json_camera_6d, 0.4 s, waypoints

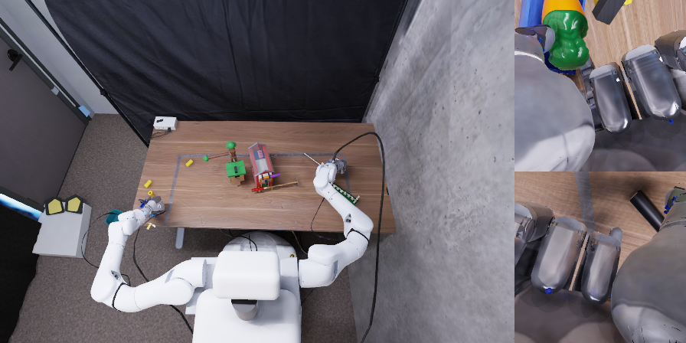R 443 7 1564, 24 59 77, -74 62 -25, 52, tips -63 -132 236, -60 -196 236, -28 -145 135, -6 -146 132, 13 -153 122. L -578 203 1485, -65 -3 76, 60 -62 50, 22, tips -68 152 216, -70 186 218, -37 152 123, -16 154 122, 3 162 113. Camera 1455, -2 -46 -89
{"right": {"position": [0.443, 0.007, 1.564], "rotation": [0.627, 0.512, -0.588, -0.741, 0.624, -0.247], "gripper": 0.052, "thumb": [-0.063, -0.132, 0.236], "index": [-0.060, -0.196, 0.236], "middle": [-0.028, -0.145, 0.135], "ring": [-0.006, -0.146, 0.132], "little": [0.013, -0.153, 0.122]}, "left": {"position": [-0.578, 0.203, 1.485], "rotation": [-0.459, -0.782, -0.423, 0.605, -0.623, 0.496], "gripper": 0.022, "thumb": [-0.068, 0.152, 0.216], "index": [-0.070, 0.186, 0.218], "middle": [-0.037, 0.152, 0.123], "ring": [-0.016, 0.154, 0.122], "little": [0.003, 0.162, 0.113]}}

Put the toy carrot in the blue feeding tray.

{"right": {"position": [0.443, 0.007, 1.564], "rotation": [0.627, 0.512, -0.587, -0.741, 0.624, -0.247], "gripper": 0.051, "thumb": [-0.063, -0.132, 0.236], "index": [-0.061, -0.197, 0.236], "middle": [-0.028, -0.145, 0.135], "ring": [-0.006, -0.146, 0.132], "little": [0.013, -0.153, 0.122]}, "left": {"position": [-0.582, 0.205, 1.495], "rotation": [-0.458, -0.782, -0.423, 0.604, -0.623, 0.497], "gripper": 0.000, "thumb": [-0.068, 0.152, 0.216], "index": [-0.070, 0.186, 0.218], "middle": [-0.037, 0.152, 0.123], "ring": [-0.016, 0.154, 0.121], "little": [0.003, 0.162, 0.113]}}
